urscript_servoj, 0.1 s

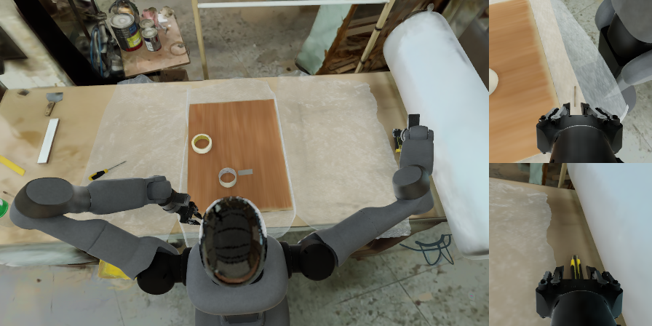R joints -130 -30 49 44 107 -22 -15, 603 -815 107, 61 -34 -72, -22 -94 26, 46. L joints 97 42 -35 -133 -55 6 34, 233 150 47, -12 -41 -90, -96 29 0, 22. Camera -144 -11 1209, 49 -3 -87, -6 -100 0
servoj([-2.2708, -0.5174, 0.8517, 0.7731, 1.8653, -0.3762, -0.2627]) # right
rq_move(139) # right
servoj([1.7001, 0.7417, -0.6121, -2.3286, -0.9570, 0.1039, 0.5937]) # left
rq_move(199) # left

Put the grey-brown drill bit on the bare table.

rq_move(143) # right
servoj([1.7244, 0.7492, -0.6317, -2.3327, -0.9642, 0.1139, 0.5758]) # left
rq_move(200) # left
